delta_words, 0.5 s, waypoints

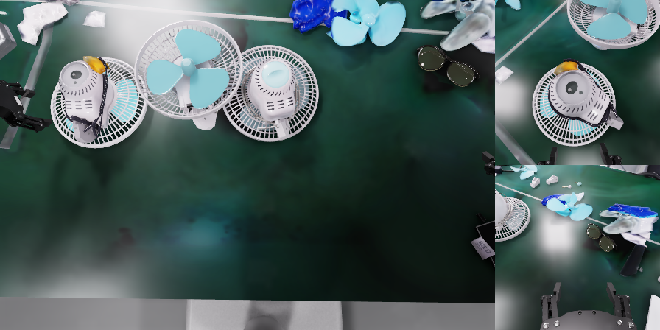R 424 690 218, -29 57 77, 93 -1 36, 70. L -442 725 329, 36 90 24, 53 2 -85, 67. Camera 851, -4 96 28, 100 4 0

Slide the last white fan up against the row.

L left 16 down 15 away 6 tipnear 2 cw 3 tipleft 2 open 1
